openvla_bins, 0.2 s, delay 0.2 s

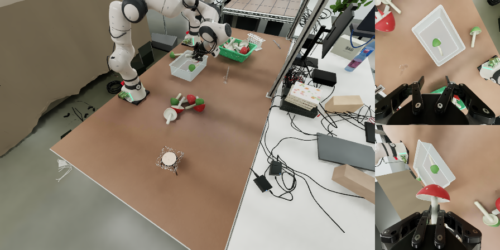R 44 -517 1120, -53 2 85, 15 99 7, 19. L 166 -796 1224, 6 57 82, -39 -75 54, 65. Camera 874, -2 -59 -80

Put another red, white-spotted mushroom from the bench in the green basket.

130 117 135 130 128 137 0 116 132 121 128 132 134 188
